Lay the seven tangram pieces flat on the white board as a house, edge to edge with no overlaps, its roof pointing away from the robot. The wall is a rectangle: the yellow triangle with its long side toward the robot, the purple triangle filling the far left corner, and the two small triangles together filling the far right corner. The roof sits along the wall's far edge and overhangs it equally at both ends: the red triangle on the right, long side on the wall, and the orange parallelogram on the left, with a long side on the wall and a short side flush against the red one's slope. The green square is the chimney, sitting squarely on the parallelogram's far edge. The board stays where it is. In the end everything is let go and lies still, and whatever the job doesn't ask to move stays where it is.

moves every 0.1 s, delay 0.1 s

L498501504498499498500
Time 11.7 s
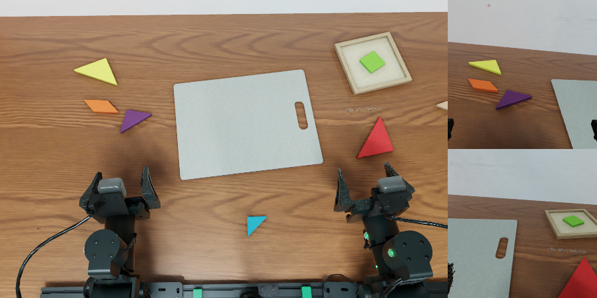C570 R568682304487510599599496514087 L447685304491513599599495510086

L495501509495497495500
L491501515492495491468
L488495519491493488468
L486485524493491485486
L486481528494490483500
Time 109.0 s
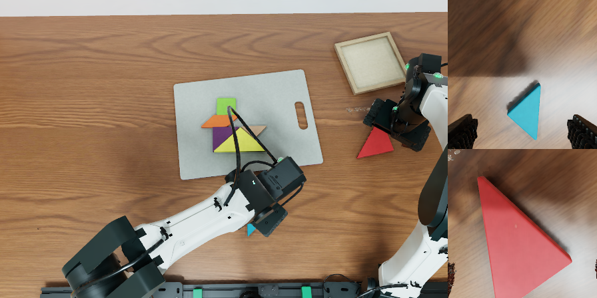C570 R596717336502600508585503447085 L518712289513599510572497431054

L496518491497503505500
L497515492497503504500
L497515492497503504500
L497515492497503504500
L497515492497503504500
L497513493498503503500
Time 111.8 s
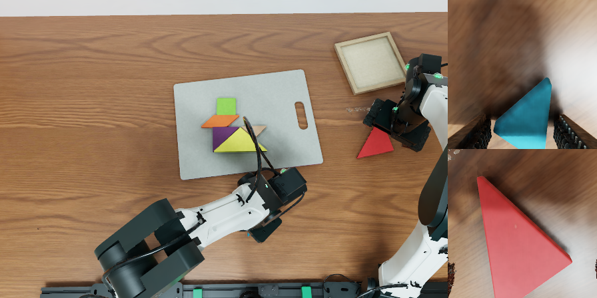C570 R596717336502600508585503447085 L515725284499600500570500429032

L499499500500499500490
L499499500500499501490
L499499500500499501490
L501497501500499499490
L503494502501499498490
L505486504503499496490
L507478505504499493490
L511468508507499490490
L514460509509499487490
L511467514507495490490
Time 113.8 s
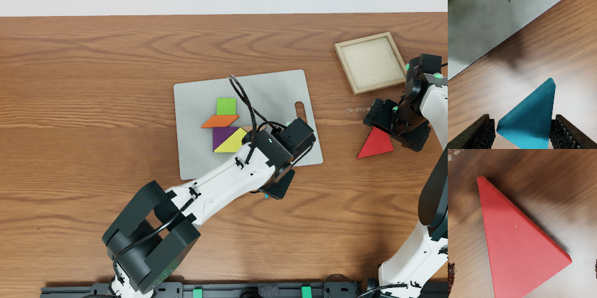C570 R596717336502600508585503447085 L523711308508599508590496458032

L509490542500482498490
L509491539501484497490
L509492541501482497490
L510492543501481497490
L509493540501483497490
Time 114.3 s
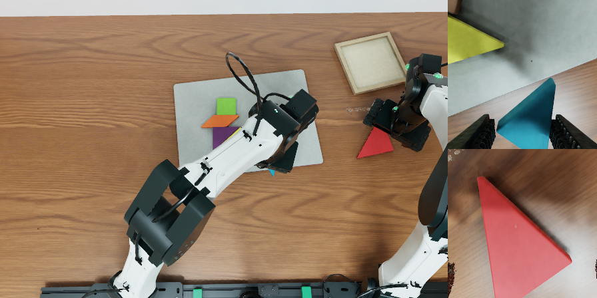C570 R596717336502600508585503447085 L527710320506600507597496476032

L507496539501483497490
L506496537501484498490
L506496535501486497490
L504499530501488498490
L502501525500489499490
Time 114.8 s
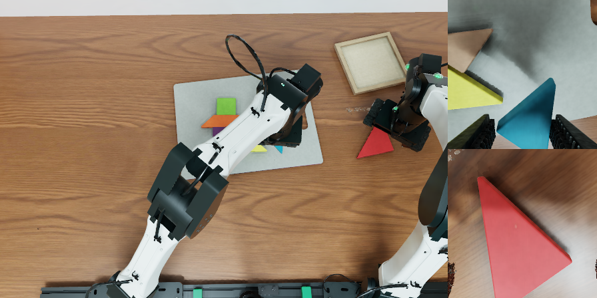C570 R596717336502600508585503447085 L529711332505600507600495492032

L502502522500491499490
L500504516500493499490
L498503512500495500490
L497502509500496500490
L497502508
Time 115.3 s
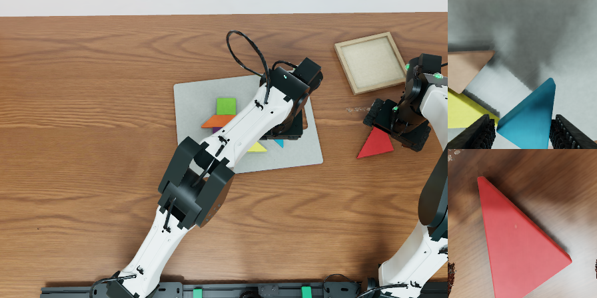C570 R596717336502600508585503447085 L530715335504600505600497498032

L497503508500497500490
L495505506
L496504507
L496501506
L496500507
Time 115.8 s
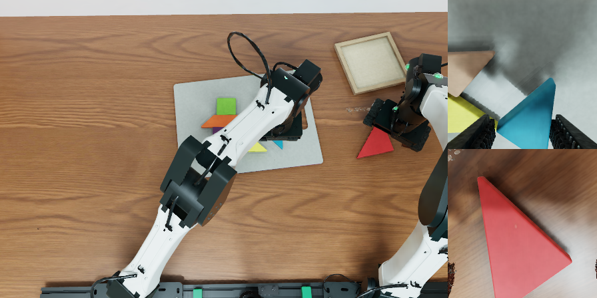C570 R596717336502600508585503447085 L530716335503600504600498498032

L496500507
L496500507
L496500507
L497499506
L499498504
L501497503
L502497502
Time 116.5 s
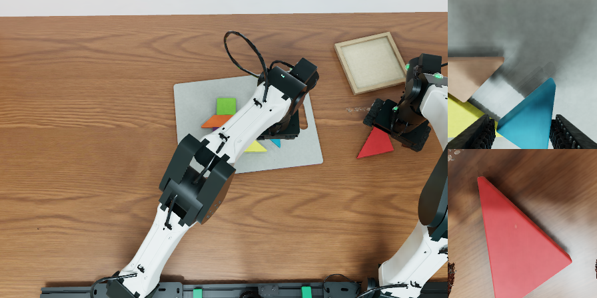C570 R596717336502600508585503447085 L528717336502600504600498501032

L502498502
hold
hold
hold
hold
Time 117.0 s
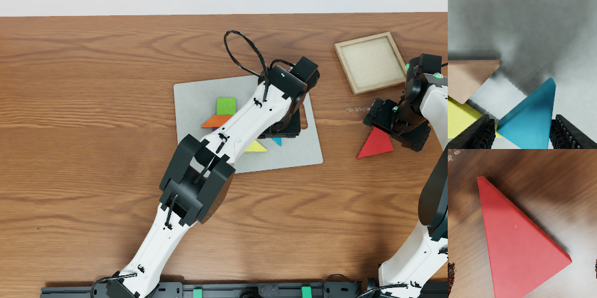C570 R596717336502600508585503447085 L529716337503600504600497501032

L499505500499500501490
L498509500
L498511500498500502490
L497510499
L498510499
L497508500499500501490
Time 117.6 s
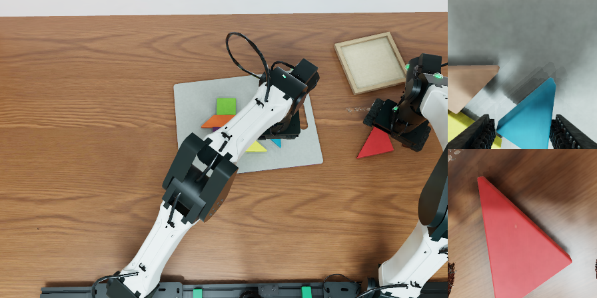C570 R596717336502600508585503447085 L529720337502600503600498501032

L496509499
L496510498498500502490
L496510498
L497508498
L497504499
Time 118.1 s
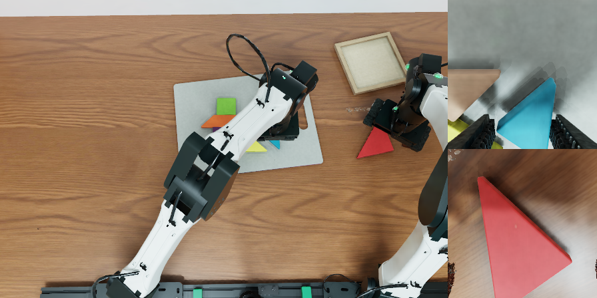C570 R596717336502600508585503447085 L528722337500600501600500501032

L498502499
L498502499
L498502499
L498502499
L498502499
L498502499
L499502499
L499502498
L499502498
L499502498
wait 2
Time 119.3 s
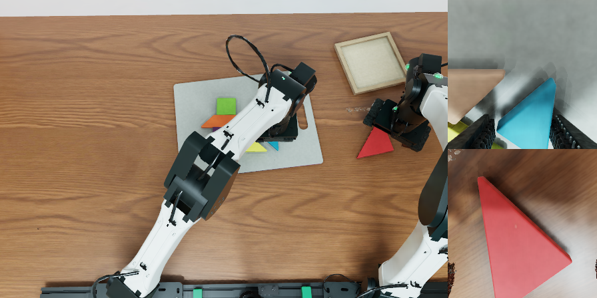C570 R596717336502600508585503447085 L528723336500600500600500501032

hold
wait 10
L500499500500500500514
L500498500500500500510
L501498501500500500506
L501499501
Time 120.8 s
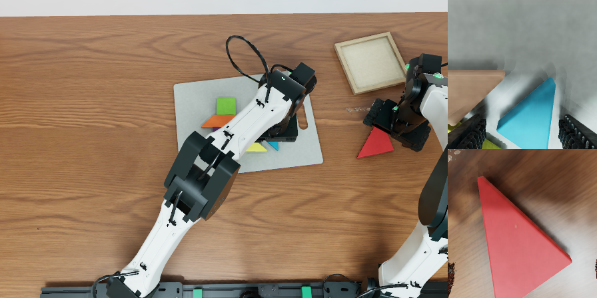C570 R596717336502600508585503447085 L528723336500600500600500501042

L501498501
L501498501
L501498501
L502494503501500499500
L503490504502500498500
L504481505504500497500
L505473505505500496500
L506462507507500494500
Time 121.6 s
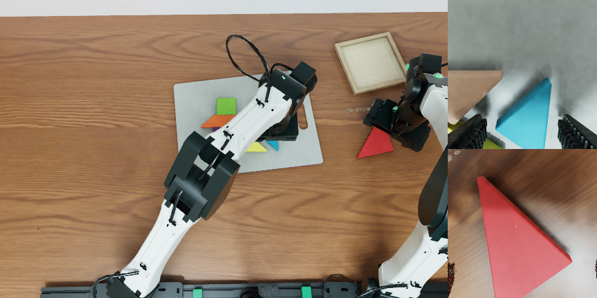C570 R596717336502600508585503447085 L528722337500600501600500501042

L507452508509500492500
L513459507507500492500
L515472504504500493500
L516488501501500494500
L515497497499501495500
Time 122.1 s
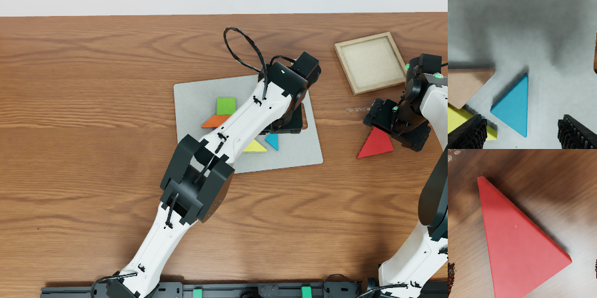C570 R596717336502600508585503447085 L531714339506600507600493501042

L514502495498501497500
L512505495497500498500
L511508495497500498460
L512511494496500498460
L512511493496500499483
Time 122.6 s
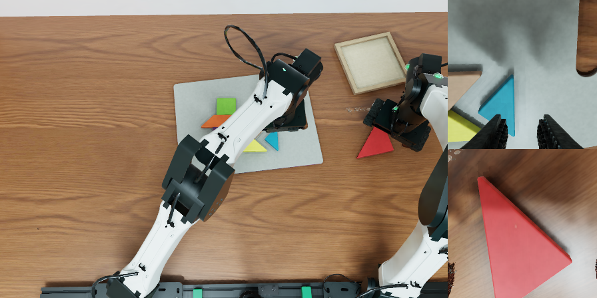C570 R596717336502600508585503447085 L533714340509599506600491501000

L512510494496500499500
L511508494497500499500
L509505494
L507504494
L507504494
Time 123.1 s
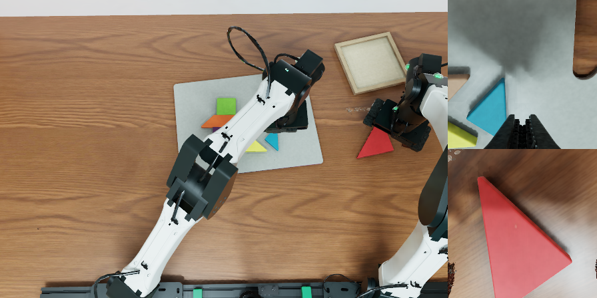C570 R596717336502600508585503447085 L535716340510599504599490501000

L506504494
L506504494
L506503495
L503503497
L501501499
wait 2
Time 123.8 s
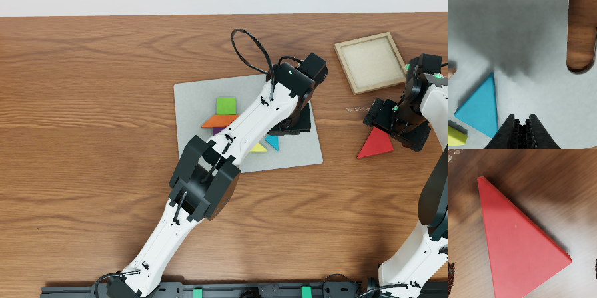C570 R596717336502600508585503447085 L537716338511599503599489501000

L498505499499500501500
L497509498498500502500
L496512497497500503500
L496511497497500502500
L497509498498500502500
L497507498
L497508498499501502500
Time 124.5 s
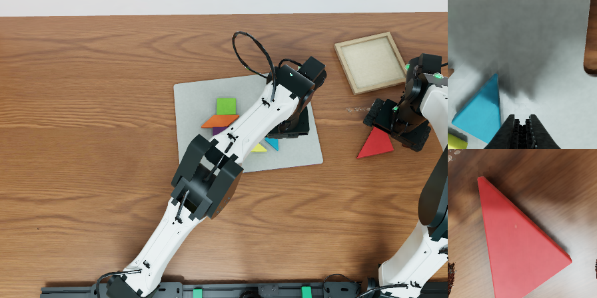C570 R596717336502600508585503447085 L536720337508600499600492502000

L495508497498501503500
L495510497498501503500
L497507498
L498503500
L498501500
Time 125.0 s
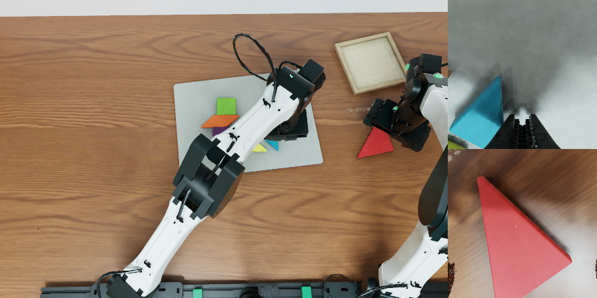C570 R596717336502600508585503447085 L535722337507600498600493502000

L498501499
L498501500
L498501500
L498501500
L498501500
L498501499
hold
L498501499
L498501498
L498501499
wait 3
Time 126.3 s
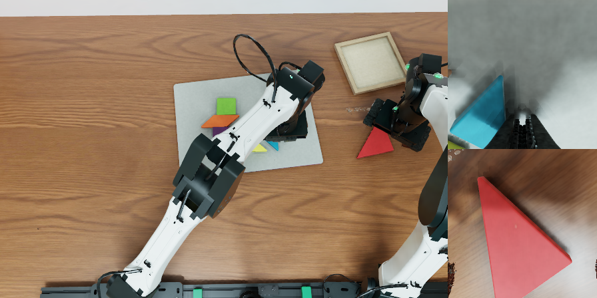C570 R596717336502600508585503447085 L534723336506600497600495501000

hold
hold
L500498501
L500498500
L500498501
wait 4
R498508497498500500500 L497498501501499502500
R497514494495500501500 L494498501501499503500
R496517493494500501500 L493498502502499504500
R495521492493500502500 L490498502502499505500
R495524490492500502500 L489498502502499506500
R495524490492500502500 L489498502502499506500
R495522490492500502500 L490498502502499506500
R495520491493500502500 L490498503502499505500
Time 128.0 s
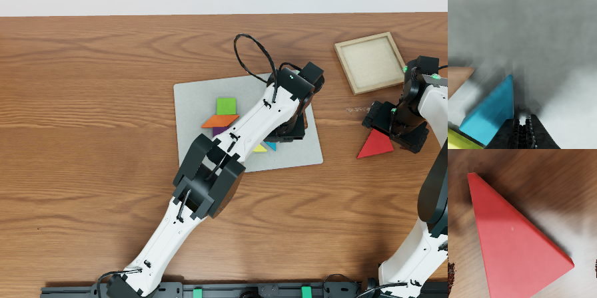C570 R596720335501600505584502446085 L531723336498600498600502501000

R495519491493500501500 L491498503503499505500
R495516492494500501500 L493498503502499504500
R496515492494500501500 L492498502502499505500
R496515492494500501500 L494498502502499504500
R496515493494499501500 L497498503
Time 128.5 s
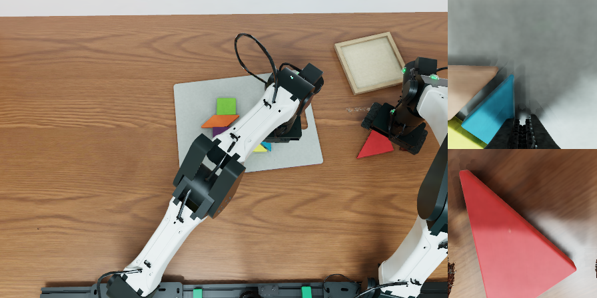C570 R596721335501600504584502446085 L528723336493600499600507501000

R496515493495499501500 L499498502
R497511495496500501500 L499498501
R498505496 L500498501
R498502498 L500498501
L500498501
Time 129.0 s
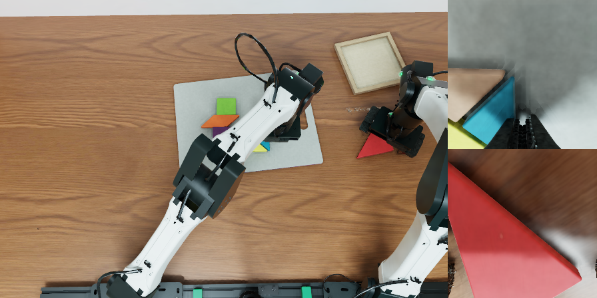C570 R596724333500600500584500445085 L528723336492600500600508501000

L500498501
L501498501
L501498501
L501498501
L501498501
L501498501
L501498501
L501498501
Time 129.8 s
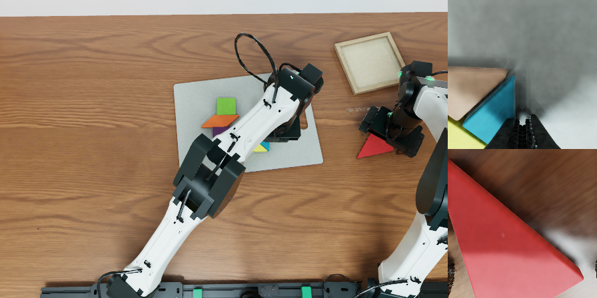C570 R596724333500600500584500446085 L528723336492600500600508502000

L501498501
L501498501
L501499501
L501499501
L501498501
L501499501
L501499501
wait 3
L499498502
L498498502501500501500
L499499502
hold
hold
L499501499
L499501499
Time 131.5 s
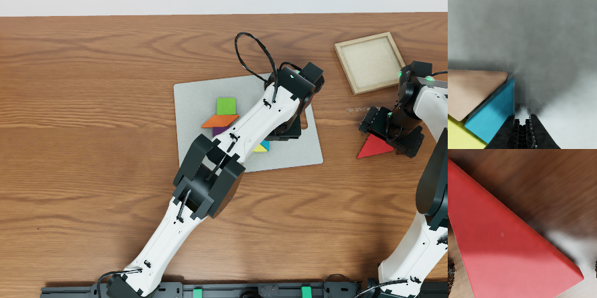C570 R596724333500600500584500446085 L528722337491600501600509502000

hold
L499502500
L499503499
L499503499
L499503499
L499503499
L499503499
L499503499
L499502499
L499502499
L499502499
L499502499
L499502499
L499502499
L499502499
L499502499
L499502499
L499502499
L499502499
L499502499
L500502499
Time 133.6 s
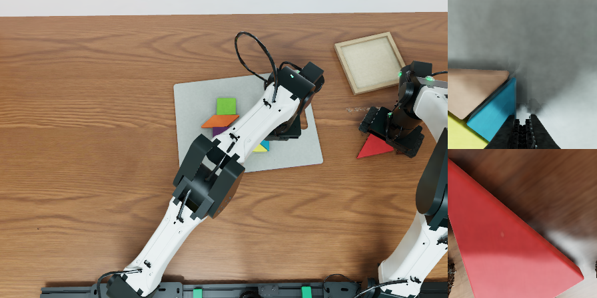C570 R596724333500600500584500446085 L527722337491600501600509502000

hold
hold
R500500501500500500471 L504501500500500498500
R500500501500499500471 L507501500500500496500
R500500501500499500487 L508501499499500495500
R500500501501500500490 L509499500499500495500
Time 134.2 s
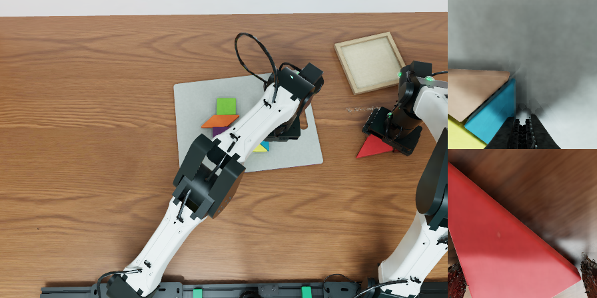C570 R596724333500600500584500446067 L527723337491600501600509502000

R500500501501500500490 L510487501501500494500
R500500500500500500490 L511476503503500492500
R501497500501500500490 L513463505506500490500
R501495503 L514450506508500488500
R501487505504500499490 L502450505507498490500
R502480508507500498490 L490458504506497492500
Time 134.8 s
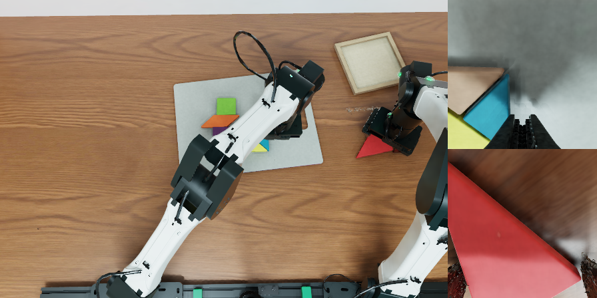C570 R596724333500600500584500446067 L529717337496600505600504502000

R503472510509500498490 L474469500503494494540
R503464512512500497490 L463476499501492496540
R502464512512500497490 L467477501501493496537
R499471510509497498490 L468475501502493495516
R495480507505494499490 L468475499503493495507
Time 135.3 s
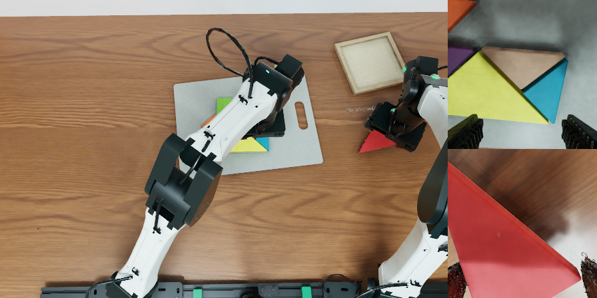C570 R596718335501600507584503446067 L516713335496600504599504510054

R494485506504493499490 L465476497502492495500
R491483510505489498490 L463476499503491495500
R489481512505486498490 L462477499503490495500
R488480513505485498490 L463478498502491496500
R487478516506483498490 L463479498502490496500
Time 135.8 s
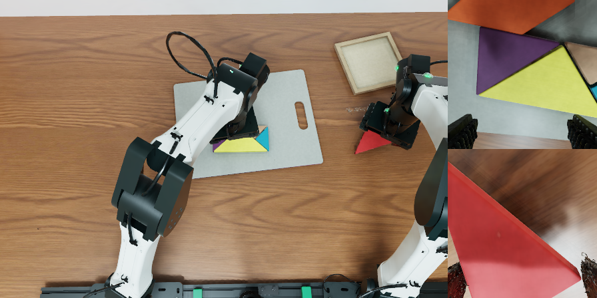C570 R591718335501600505590502456067 L499709332496600502598504522054

R487477519507482498490 L463481498502490496500
R486478519507481498490 L464482498503490495500
R485479518506481498490 L463482498503489495500
R485480518506480498490 L462482497503488496500
R485481518506481498490 L463483497503489496500
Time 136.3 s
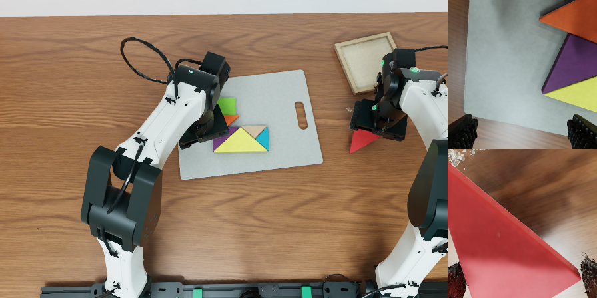C570 R584715338500600507597501477067 L482707330496600499593504536054

R485483517505480498490 L463485497503488496500
R485484516504480498490 L462486497503487496500
R485486517504481498490 L463486498503487496500
R483488517504479498490 L462486497503487496500
R481488517504478497490 L462487496503487497500
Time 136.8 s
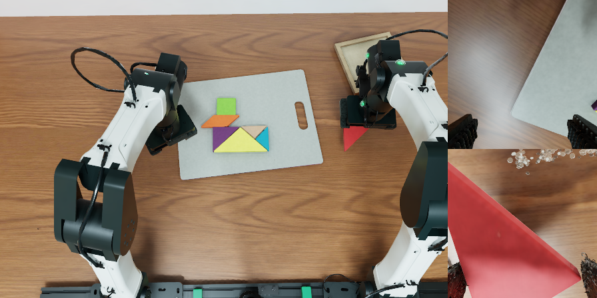C570 R577712341500600508600500500067 L465705327497600497585504552054

R485489515504481498490 L471488497503490497500
R483488516504480498490 L476488498503491497500
R481488517503477498490 L478489497503491497500
R476488519504474498490 L481489498503493497500
R474489520504472498490 L486489499504494498500
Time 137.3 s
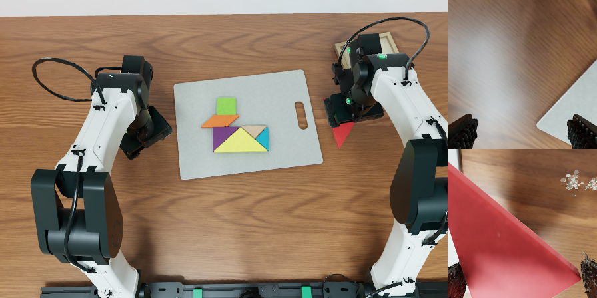C570 R568711344499600508596499527067 L453705325498600496577504564054

R475489519504472498490 L494489501504497498500
R475490519504472498490 L498489501504498498500
R474490518504472498490 L499490502504499498500
R473490519504472497490 L499490502504499498500
R473491519504472497490 L499490501503499498500
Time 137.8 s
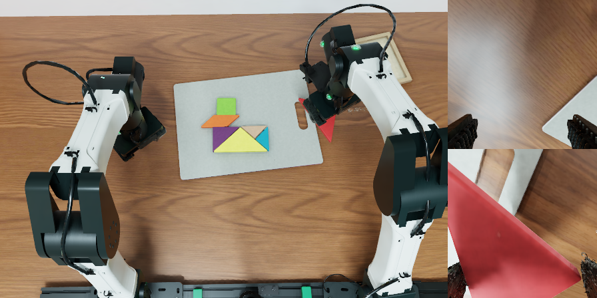C570 R557710348498600507581497558067 L452705325498600496576504565054

R473491519504471498490 L499489501504499498500
R474492518504471498490 L499491502503499498500
R474492519504471498490 L500494501
R473493518504472498490
R472493519505472498490
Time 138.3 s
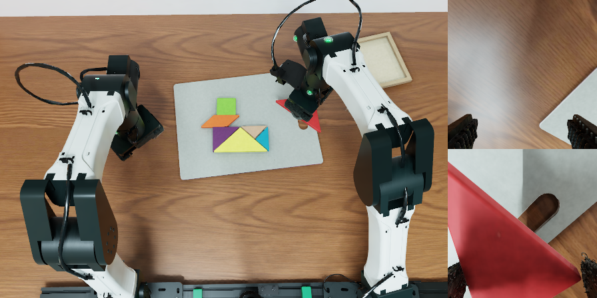C570 R545710353498600507557496582067 L451702325499600499575501566054

R472494517504472498490
R472494517504471498490
R472495517504471498490
R472496518504471498490
R473497517504473499490
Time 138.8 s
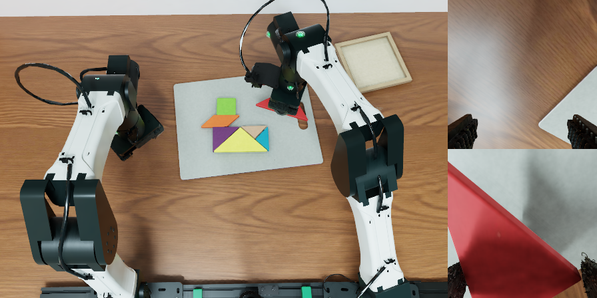C570 R533710357498600506525494597067 L451702325500600499575501566054

R477497516504476499490
R484496513504482499490
R488498512504486500490
R491499510503488500490
R493499508502491500490
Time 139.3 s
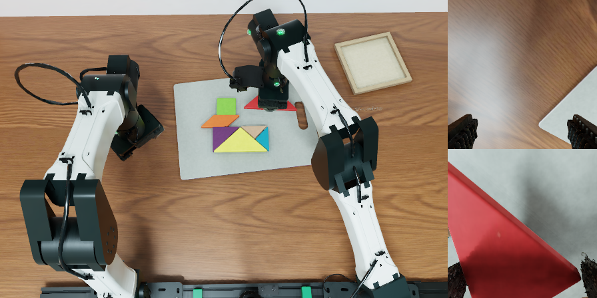C570 R526712360497600506503494600067 L451702325500600499575501566054

R495502507502493500490
R497502506502496500490
R499502505502497500490
R499500505502498500490
R500501503
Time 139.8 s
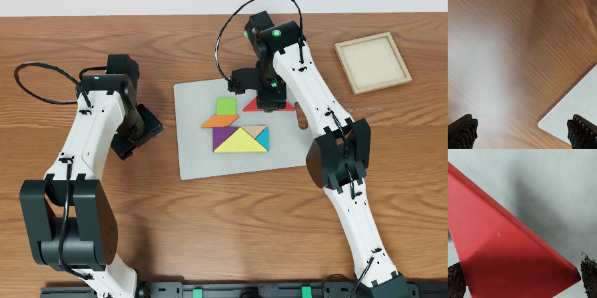C570 R525714360498600505499495600067 L451702325500600500575500566054

R500503503501498499490
R500503502
R500503503
R500501503
R500501503
R500499504
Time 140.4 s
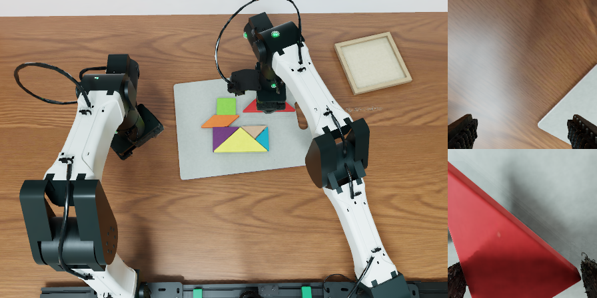C570 R525715360499600504499496600067 L451702325500600500575500566054

R500499503
R499498504
R499497503
R499497503
R499498501
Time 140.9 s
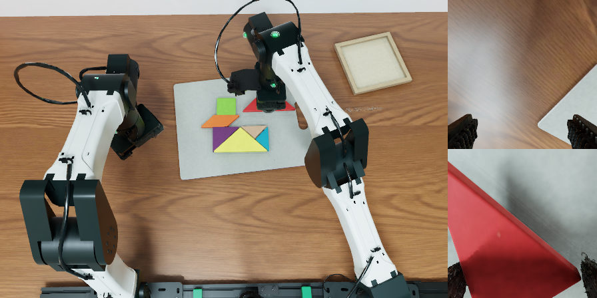C570 R525716361499600505497495600067 L451702325500600500575500566054

hold
hold
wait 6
R500498500
R500497500
R500497501
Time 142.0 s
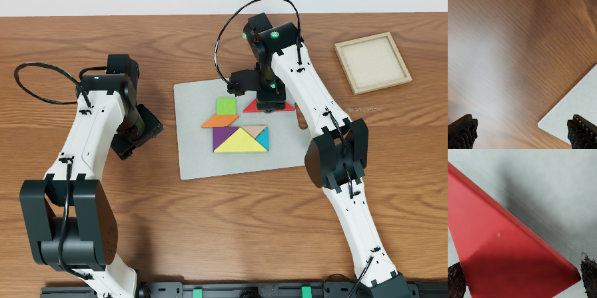C570 R525716361499600505497495600067 L451702325500600500575500566054

R500497500
R500497501
R500497501
R500497501
R499502500499500500490
R498506499
R497512499498501500490
R499519495495501499490
R499520495495501499490
R498522496496501499490
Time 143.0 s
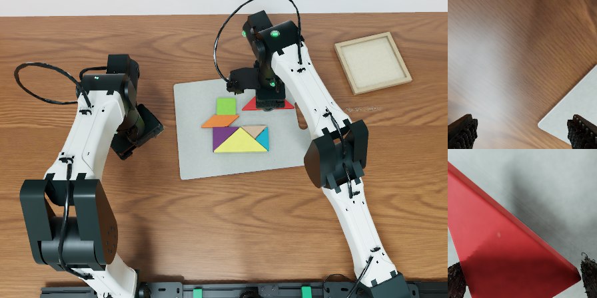C570 R524715361499600506497494600067 L451702325500600500575501566054

R498523495496501499490
R498523493495501499490
R499518494495502499490
R499513496497502499490
R499513498497502500490
